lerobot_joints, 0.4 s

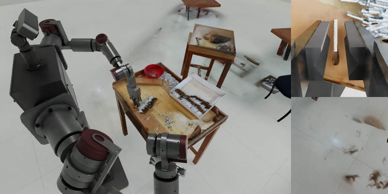R joints 135 -27 -87 -122 83 131 12, 312 -474 150, 28 -1 -96, 61 -77 19, 82. L joints -3 103 23 -56 -99 70 -110, 387 60 21, 12 5 -99, 43 -90 0, 14. Camera 96 -659 917, 31 61 -73, 89 -45 0
{"right_j1.pos": 134.9, "right_j2.pos": -27.3, "right_j3.pos": -86.9, "right_j4.pos": -121.7, "right_j5.pos": 83.4, "right_j6.pos": 130.8, "right_j7.pos": 11.9, "right_grip.pos": 100, "left_j1.pos": -3.0, "left_j2.pos": 102.6, "left_j3.pos": 23.4, "left_j4.pos": -56.0, "left_j5.pos": -99.5, "left_j6.pos": 70.1, "left_j7.pos": -109.6, "left_grip.pos": 17}

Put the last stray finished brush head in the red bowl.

{"right_j1.pos": 134.9, "right_j2.pos": -27.3, "right_j3.pos": -86.9, "right_j4.pos": -121.7, "right_j5.pos": 83.4, "right_j6.pos": 130.8, "right_j7.pos": 11.9, "right_grip.pos": 100, "left_j1.pos": -2.5, "left_j2.pos": 102.9, "left_j3.pos": 23.5, "left_j4.pos": -55.1, "left_j5.pos": -99.8, "left_j6.pos": 70.1, "left_j7.pos": -109.1, "left_grip.pos": 18}
